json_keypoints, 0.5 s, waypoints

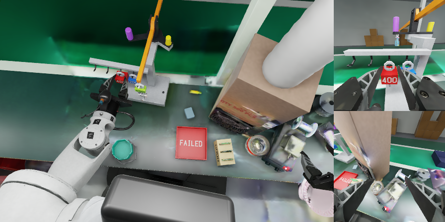R 259 -411 254, 77 29 -57, 37 -93 2, 82. L 410 247 162, 98 0 -21, 0 -100 0, 41. Camera 107 6 907, 27 5 -96, 20 -98 0
{"right": {"points": [167.4, -446.3, 322.3, 240.4, -363.7, 252.5, 278.2, -458.6, 254.6]}, "left": {"points": [292.5, 246.7, 187.0, 409.9, 216.3, 162.2, 409.8, 277.5, 162.1]}}

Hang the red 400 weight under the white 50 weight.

{"left": {"points": [305.9, 245.5, 185.9, 423.2, 236.2, 160.7, 423.1, 256.2, 160.7]}}
